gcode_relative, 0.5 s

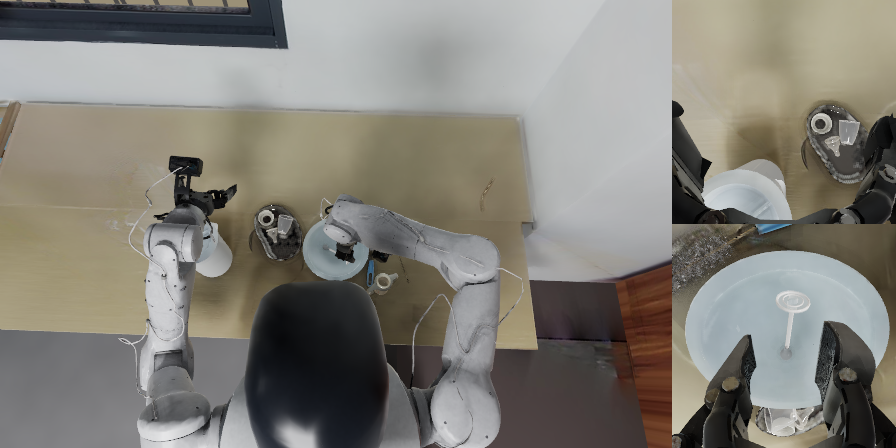R 422 -100 100, -4 -10 -99, -87 48 -1, 47. L 559 253 322, 81 -11 -58, -14 -99 -2, 120. Camera 79 -35 1273, 34 -2 -94, -8 -100 0

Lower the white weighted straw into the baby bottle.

T1 G91 G1 X-0.7 Y2.0 Z-1.8 A-0.8 B0.6 C-2.9 S46.0
